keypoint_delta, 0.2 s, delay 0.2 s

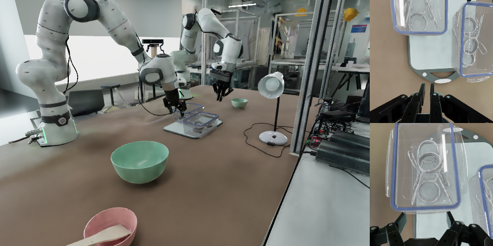R -47 397 1183, 18 95 25, 81 0 -59, 79. L 207 324 1258, -17 98 12, -80 -21 57, 13. Camera 465, 0 36 93, 100 1 0

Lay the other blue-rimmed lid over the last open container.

R504498504504504483481504498 L500500500497499502504501497
